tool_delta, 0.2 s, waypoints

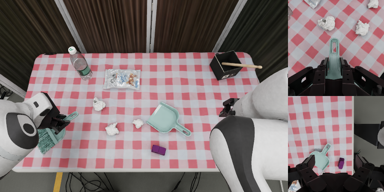R 241 578 131, -2 100 1, -5 1 -100, 85. L -333 738 209, 26 94 22, 64 0 -77, 23. Camera 890, -1 92 39, 100 1 0

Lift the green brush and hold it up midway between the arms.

L526523507497500509477
